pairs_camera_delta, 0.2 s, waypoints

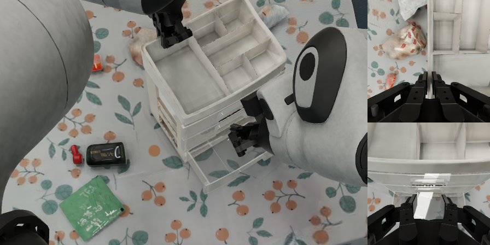R 112 2 786, -29 -9 95, 85 -48 21, 40. L -30 -143 758, 0 40 92, 53 78 -34, 7. Camera 876, 0 -41 -91

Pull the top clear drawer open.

R: position x=-2 y=-2 z=+4 rotation rx=-0.3 ry=+0.1 rz=-0.2 grip=+1 | L: position x=+1 y=+1 z=+2 rotation rx=-0.2 ry=+0.0 rz=+0.0 grip=-7
